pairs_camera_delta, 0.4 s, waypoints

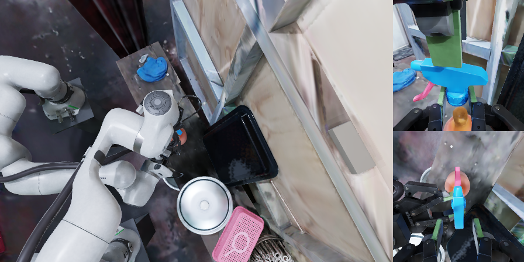R -95 -16 897, 0 16 99, 57 -81 13, 44. L -96 -1 983, 42 -82 38, 90 44 -5, 31. Camera 1188, 0 -16 -99

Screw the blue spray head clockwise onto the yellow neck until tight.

R: position x=+0 y=+1 z=+19 rotation rx=+0.0 ry=+0.2 rz=+0.1 grip=-1 | L: position x=+0 y=+0 z=+0 rotation rx=+0.0 ry=+0.0 rz=+0.0 grip=-11
